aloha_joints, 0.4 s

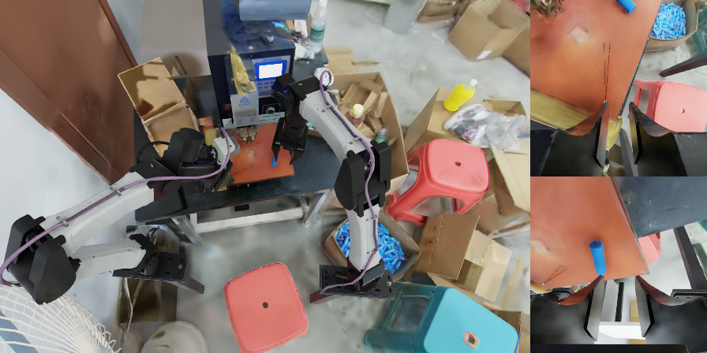R joints 31 122 116 -81 -5 40, 320 -67 130, 0 10 -99, -16 -98 -10, 38. L joints -32 66 43 -18 19 12, 243 90 134, 43 -66 -62, -81 -58 6, 25. Camera -121 -33 861, 45 2 -89, 8 -100 1
[-0.560, 1.147, 0.753, -0.316, 0.336, 0.205, 0.28, 0.538, 2.127, 2.028, -1.421, -0.087, 0.700, 0.44]

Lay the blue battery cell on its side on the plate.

[-0.574, 0.981, 0.786, -0.424, 0.295, 0.192, 0.30, 0.499, 1.945, 1.873, -1.325, -0.168, 0.643, 0.44]
